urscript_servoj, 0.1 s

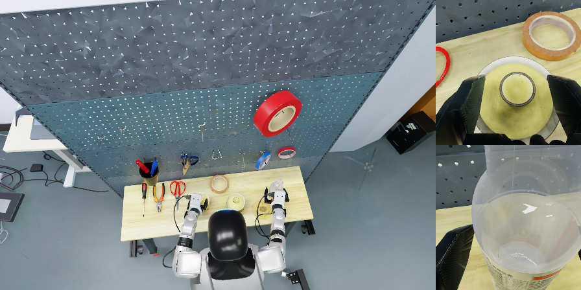R joints -25 -13 -15 44 12 -14 9, 356 -264 85, 95 -12 -29, -13 -99 0, 82. L joints -18 18 -8 -6 -13 38 -3, 327 119 86, 79 -21 -57, -26 -97 0, 57. Camera -92 25 1321, 51 -1 -86, -5 -100 -2
servoj([-0.4293, -0.2330, -0.2550, 0.7640, 0.2121, -0.2453, 0.1639]) # right
rq_move(0) # right
servoj([-0.3087, 0.3128, -0.1476, -0.1114, -0.2332, 0.6602, -0.0480]) # left
rq_move(78) # left

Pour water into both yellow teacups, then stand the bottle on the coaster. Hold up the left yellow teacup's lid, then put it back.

servoj([-0.4421, -0.2394, -0.2563, 0.7690, 0.2088, -0.2474, 0.1628]) # right
rq_move(126) # right
servoj([-0.3119, 0.3127, -0.1444, -0.0994, -0.2366, 0.6509, -0.0551]) # left
rq_move(205) # left
